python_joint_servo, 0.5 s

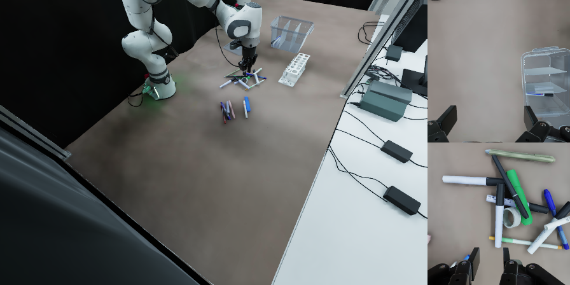R joints -27 18 61 -130 -24 137 -117, 438 -238 129, 0 -1 -100, 25 97 -1, 34. L joints 5 -1 -9 -90 4 88 1, 550 524 478, -1 7 -100, -7 -99 -7, 88. Camera 854 -1146 862, -34 44 -83, 83 55 -6
right.servo_j([-0.472, 0.317, 1.060, -2.276, -0.418, 2.388, -2.042])
right.gripper.move(0.034)
left.servo_j([0.089, -0.015, -0.150, -1.564, 0.073, 1.543, 0.020])
left.gripper.move(0.088)

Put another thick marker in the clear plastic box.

right.servo_j([-0.469, 0.334, 1.061, -2.263, -0.422, 2.385, -2.045])
